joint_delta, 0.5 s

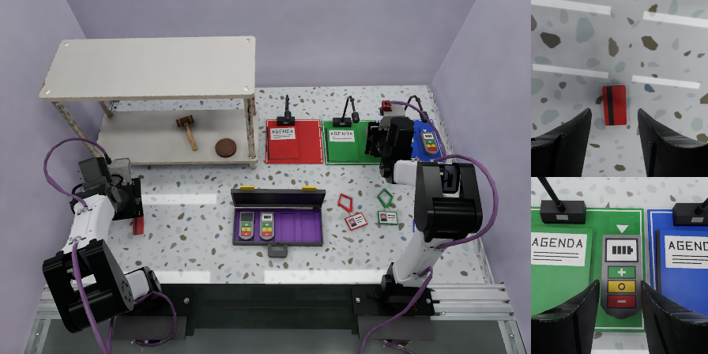R joints -2 102 47 28 -3 -2, 464 -322 66, 88 0 -47, 1 -100 1, 40. L joints 22 69 37 -31 7 13, 231 388 59, 46 6 -89, 14 -99 0, 50. Camera -176 -5 964, 49 2 -87, 0 -100 -2

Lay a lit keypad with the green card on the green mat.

R504539488548503502460 L500500500500499500501
